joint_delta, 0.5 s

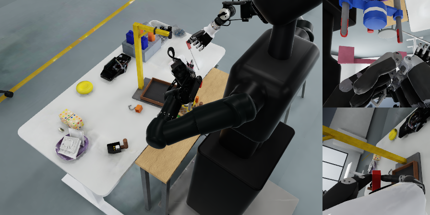R joints 65 -48 17 83 18 -25 -42, 483 -199 244, 54 82 -19, 25 -37 -89, 13, tips -15 127 190, -16 168 199, -26 128 150, -48 134 143, -69 139 137. L joints -55 38 -33 -123 63 -9 44, 315 3 307, -32 -80 -51, 92 -38 2, 19, tips 57 136 191, 60 177 200, 60 135 146, 80 139 136, 101 145 128. Camera -145 775 1143, 40 -48 -78, -77 -64 0

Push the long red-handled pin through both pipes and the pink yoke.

R511516484444665508508487i500500500 L500500500500500500500481t500500500i500500500
